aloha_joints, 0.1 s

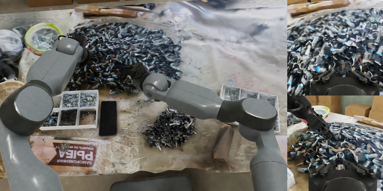R joints 8 71 -60 69 82 -17 14, 726 136 78, 66 55 -51, 63 -77 -1, 21. L joints 140 72 -61 -44 -123 26 17, 788 207 90, 53 -25 -81, -42 -91 1, 14. Camera 127 61 931, 46 -5 -89, -11 -99 0
[2.436, 1.249, -1.066, -0.767, -2.145, 0.462, 0.302, 0.16, 0.139, 1.246, -1.044, 1.196, 1.428, -0.291, 0.251, 0.24]

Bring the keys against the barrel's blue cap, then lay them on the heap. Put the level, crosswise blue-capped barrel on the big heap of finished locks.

[2.446, 1.252, -1.066, -0.759, -2.145, 0.460, 0.303, 0.00, 0.135, 1.247, -1.047, 1.192, 1.423, -0.282, 0.249, 0.00]
